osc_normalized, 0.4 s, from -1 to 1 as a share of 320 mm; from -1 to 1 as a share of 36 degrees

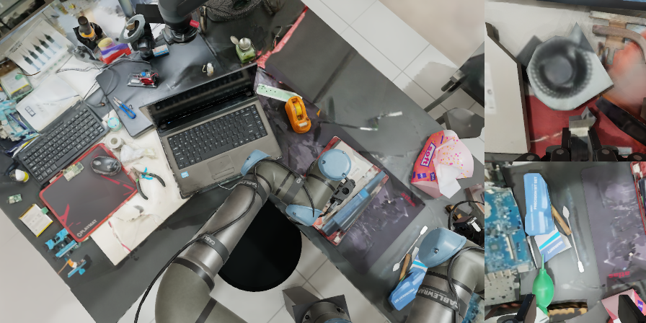R 170 -619 274, 0 0 -100, 93 37 0, 76. L 429 -343 33, 0 0 -100, -60 80 0, 17. Camera 277 -89 1241, 21 -5 -98, -21 -98 0

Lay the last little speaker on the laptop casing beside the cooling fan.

[0.000, 0.000, 0.000, 0.000, 0.000, 0.000, -0.72, 0.000, 0.000, -0.013, 0.000, 0.000, 0.000, 0.99]
